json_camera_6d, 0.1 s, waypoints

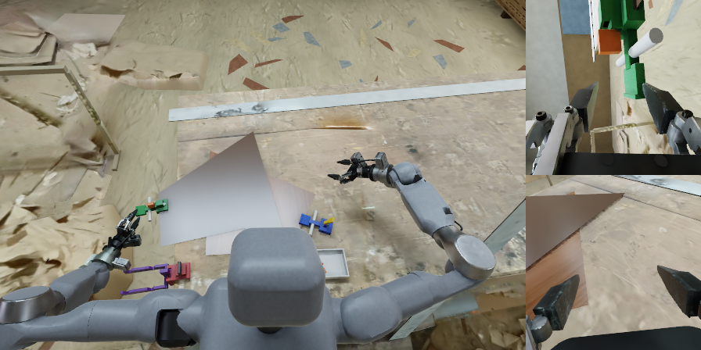R 304 -27 1244, -70 -9 71, 58 -66 48, 87. L -536 171 1224, 19 -65 74, -8 74 67, 50. Camera 1141, 2 -57 -82
{"right": {"position": [0.304, -0.027, 1.244], "rotation": [-0.426, -0.743, -0.516, 0.577, -0.663, 0.477], "gripper": 0.087}, "left": {"position": [-0.536, 0.171, 1.224], "rotation": [0.978, 0.185, -0.094, -0.076, 0.741, 0.667], "gripper": 0.050}}

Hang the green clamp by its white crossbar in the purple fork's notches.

{"right": {"position": [0.304, -0.029, 1.242], "rotation": [-0.424, -0.744, -0.517, 0.576, -0.662, 0.480], "gripper": 0.086}, "left": {"position": [-0.538, 0.178, 1.233], "rotation": [0.978, 0.179, -0.104, -0.067, 0.750, 0.659], "gripper": 0.051}}
